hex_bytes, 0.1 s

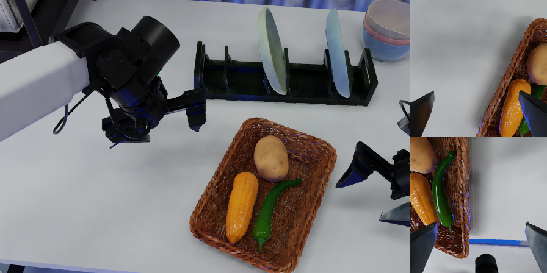R 247 584 308, -46 88 10, 79 46 -42, 88. L -62 553 421, 29 93 21, 95 -30 2, 86. Camera 711, -1 80 60, 100 1 0

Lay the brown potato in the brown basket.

done
